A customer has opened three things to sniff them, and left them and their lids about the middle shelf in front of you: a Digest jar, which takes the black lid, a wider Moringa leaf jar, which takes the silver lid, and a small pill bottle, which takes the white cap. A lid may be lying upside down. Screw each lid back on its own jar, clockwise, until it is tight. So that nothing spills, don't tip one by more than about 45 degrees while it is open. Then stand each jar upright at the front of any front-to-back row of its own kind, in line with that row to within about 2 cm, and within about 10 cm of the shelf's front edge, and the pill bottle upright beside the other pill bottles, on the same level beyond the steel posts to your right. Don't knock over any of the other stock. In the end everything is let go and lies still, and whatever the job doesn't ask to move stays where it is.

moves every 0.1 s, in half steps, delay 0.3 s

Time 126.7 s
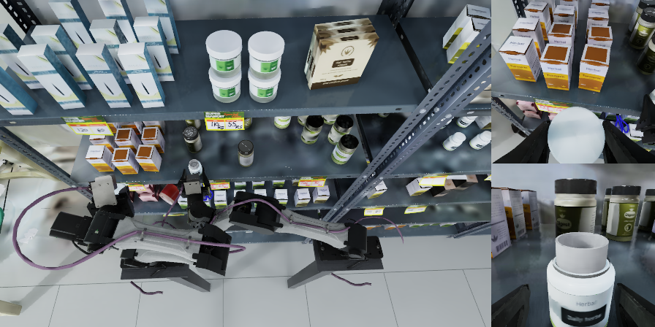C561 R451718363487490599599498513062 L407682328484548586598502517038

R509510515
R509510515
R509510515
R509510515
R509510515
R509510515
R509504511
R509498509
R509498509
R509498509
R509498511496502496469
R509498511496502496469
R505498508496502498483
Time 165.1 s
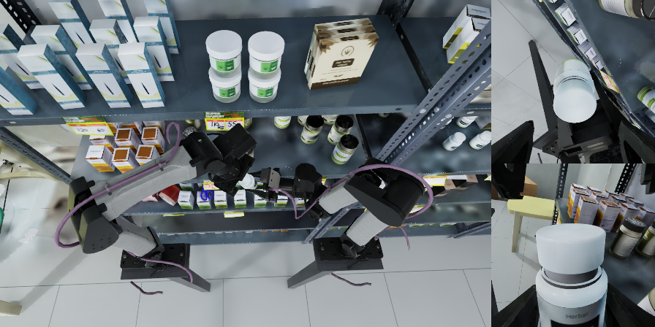C561 R501692338403515519515477596046 L498677334531593519552466578065

R498504498
R500504500
hold
R500504500
R500504500
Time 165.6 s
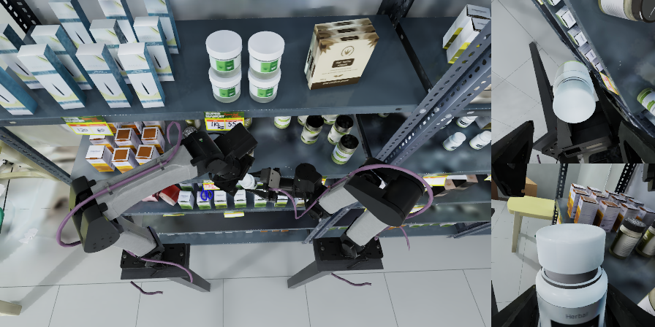C561 R501692338403515519515477596046 L498677335530593520552467579065

R500504500
R498504498 L500504502
R498504498 L502510502
L506522504496502502500
L508536506494502506500
L507538508494502506500
L508532506494502502500
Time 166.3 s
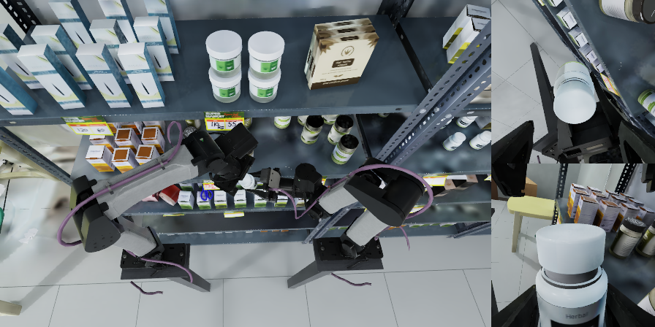C561 R501692338403515519515477596046 L498678335529594519552468579065

L506518504
L504510500
L502510500
L500512500
L500512500
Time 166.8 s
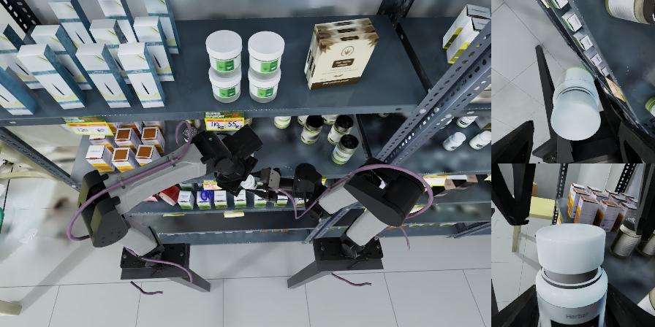C561 R501692338403516519515477596046 L499682336526595517553471580065

L500512500
L500512500
L498512500
L498510500
L498506500
hold
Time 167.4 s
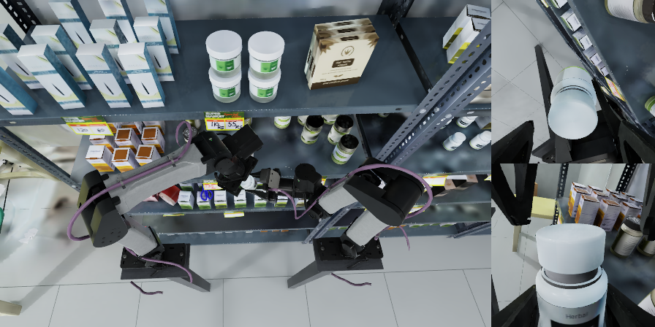C561 R501693338403516519515477596046 L500682336526595517553471580065

L500504500
L498504500
L498504500
L498504500
L498504500
L498504500
L498504500
L498504500
L498504500
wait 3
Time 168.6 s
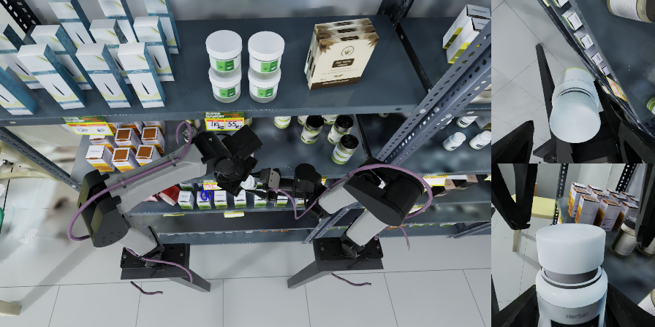C561 R501693338403516519515477596046 L500683336527595516553472580065

hold
L500502500
L500504502
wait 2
L502500500500500502460
L502500500500500502460
L500500500500500502478
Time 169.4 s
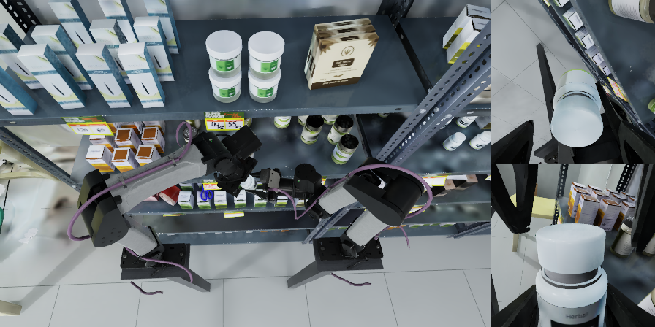C561 R501693338403516519515477596046 L499684336527595516554472580065

L500498500500500502487
L500496500500500502487
L500496500500500500487
hold
hold
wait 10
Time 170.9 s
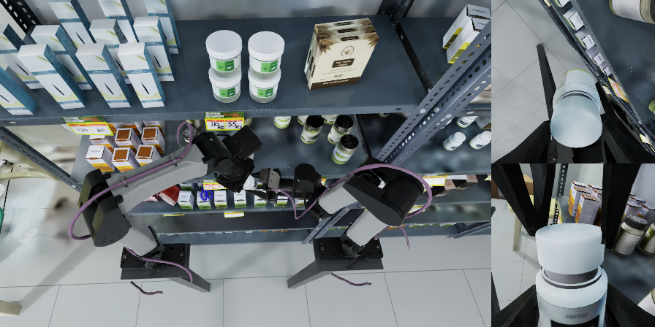C561 R501693338403516519515478596046 L499684336526595515554472580038

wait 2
R500484502506500506490 L504506500
R498468504511500511490 L506514502
R498472504511502511490 L504514502504508502490
R498472504511502511490 L504514502506516504490
R498472504509500511490 L504514500513544509490
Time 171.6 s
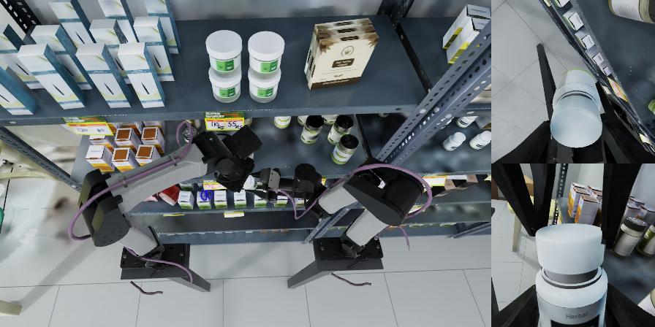C561 R501693338403516519515477596046 L499684336526595515554472580038

R498472502509500511490 L504514498521570515490
R498472502509500511490 L502514498527590518490
R498472502509500511490 L502514498529602520490
R498474502509500509490 L502514498531606522490
R498474500509498509490 L502514498531610522490
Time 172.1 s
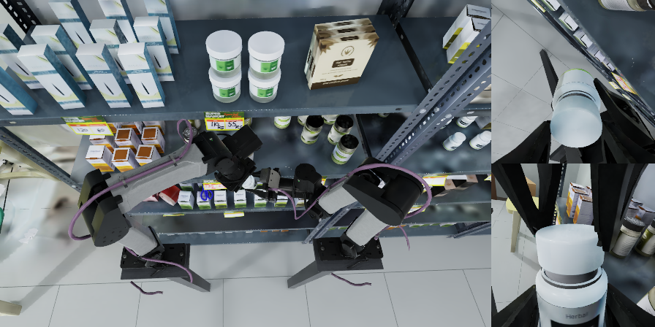C561 R501692339403515520516477596046 L499684336526595516570470565038

R498474500509498509490 L502514496533610522490
R498474500509498509490 L502514496533612522490
R498474500509498509490 L502516496533612522490
R498474500509498509490 L500516498533612522490
R498480500508498506490 L500516496533612522490
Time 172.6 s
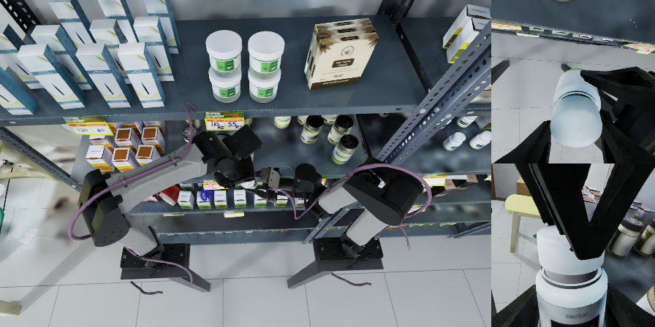C561 R501692339403515520517477596046 L498684336525595518596473506038

R498484500506500506490 L498516496533612522490
R498486500506500504490 L498516496531612524490
R500486500506498504490 L498516496531612524490
R498486500506498504490 L498516494521582517490
R498486498506498504490 L498516494513552511490
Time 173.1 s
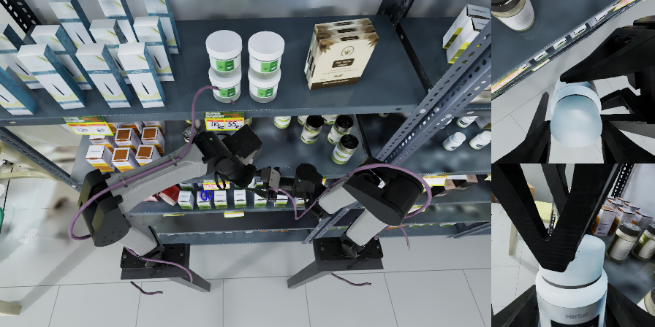C561 R501691339403513521517476596045 L497684337526595519580490441038

R498486498506498504490 L498516494506526506490
R498486500506498504490 L498516494502514504490
R498486500506498504490 L498516494500508502490
R498486498506498504490 L498516494500506502490
R498486498506498504490 L498516494498506502490
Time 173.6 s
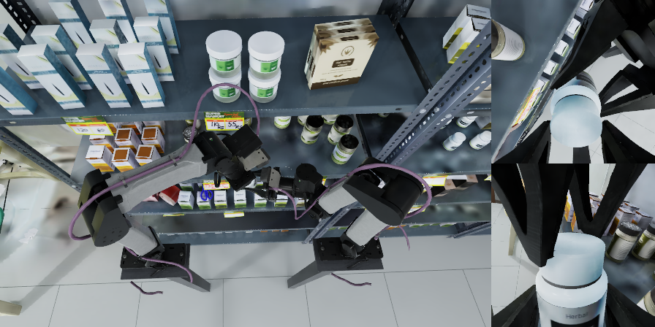C561 R501691339403513521517476596045 L497684338526594520552504415038

R498486500506498504490 L498516494
R498486498506498504490 L498516494
R498486498506498504490 L498516494
R498486500506498504490 L498516494
R498486498506498504490 L498516494
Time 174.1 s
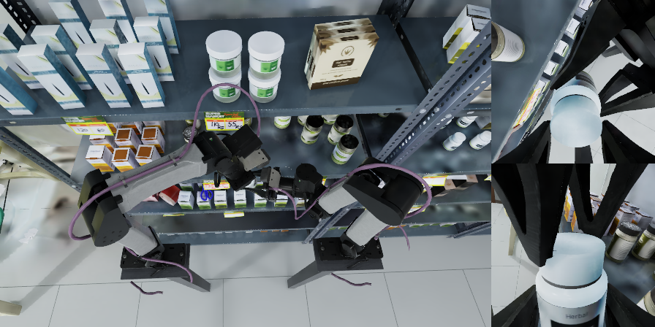C561 R501691339403513521517476596045 L497684338526594520551504414038

R498484498508498504490 L498514494
R498482500508498506490 L498510494
R498480498508498506490 L498508494
R498478498508498506490 L498508494
R498484500506500506490 L498504496500500500490
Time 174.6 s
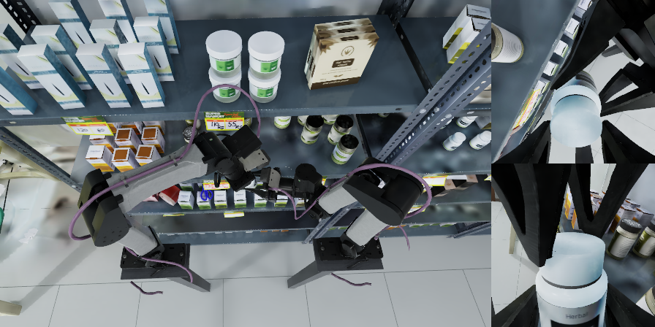C561 R501692339403514521517476596045 L497685338527594519550504413038

R500488502504500504490 L500500498
R498486500504500504490 L500498498502508500490
R498486500504500506490 L498498498504514502490
R498486500504500506490 L498498498513544509490
R498486500504500506490 L498498498521570513490
R498486498504498504490 L496498498529592520490
R497486492502494504490 L494500494533604524490
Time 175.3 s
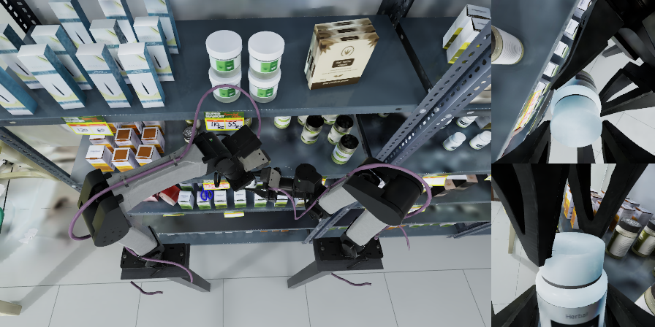C561 R501692339403514522518476595045 L497685338527594520547505412038

R495488488500492504490 L495502490536614526490
R495488488500492506490 L495502490536618528490
R495488486500492506490 L495502490538622528490
R495488486500490506490 L495502490538622528490
R495488486500490506490 L495500490536620528490
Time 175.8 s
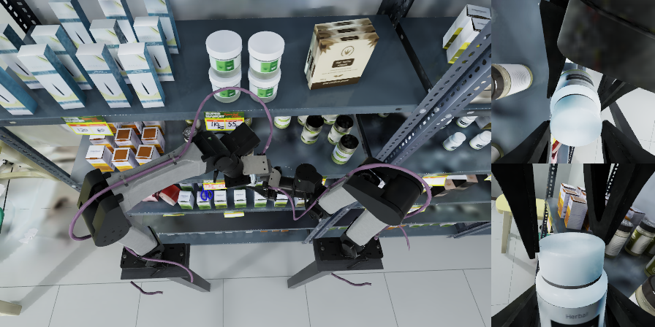C561 R502691341404514525521474594045 L497685340529593521504520402038

R495490484498490504490 L495502486536622530490
R500500500500500500490 L500500500500500500490
R500500500500500500490 L500500500500500500490
L498500498496492498490
hold
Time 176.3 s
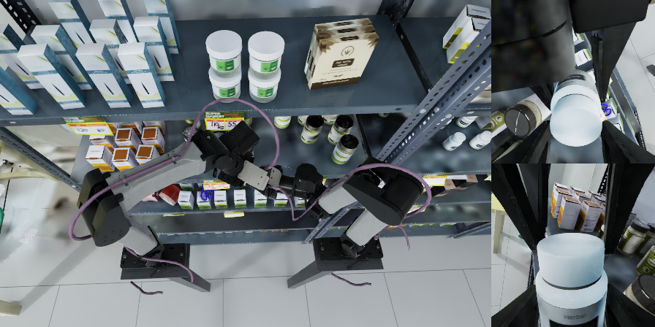C561 R502691343405513529525472593046 L498684343532592523454536419038

hold
L498500496506520506490
L498498496515544511490
L498496496521564515490
R498500496 L496498494527582522490
R497504488494492500490 L497500490532598526490
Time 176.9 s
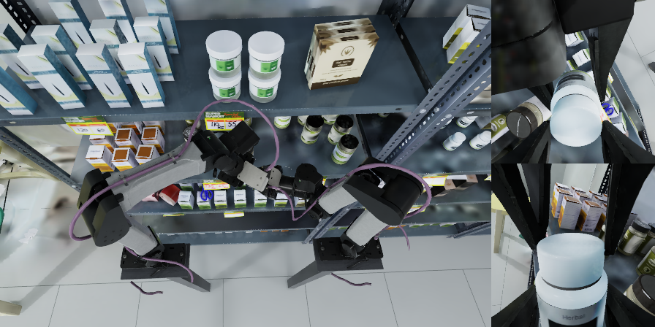C561 R502691343405513529525472593045 L498684343532592523452536420038

R495506484492490501490 L500500500500500500490
R495506484490490501490 L500500500500500500490
R495504484490490501490 L498500498496490498490
R497502490494494502490
R497500492496496502490
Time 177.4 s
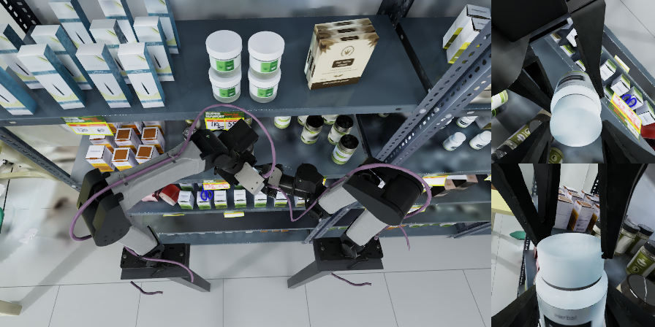C561 R503690344406513532527469591045 L499683345534591523435540436038

R497500492 L500496504
R498500494 L500496504
R500506494 L498490502502498500514
R502512496 L496484500502498500509
R504518498 L490466495502498500515
R510532503 L486448493502496498506
